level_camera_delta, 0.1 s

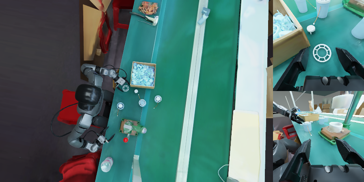R -192 1376 -20, 70 10 71, 71 0 -70, 66. L -86 1408 328, 62 58 -53, -65 0 -76, 70. Camera 1432, 0 98 21, 100 0 0

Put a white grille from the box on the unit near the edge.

R500500500500500500501 L499504501500500500499
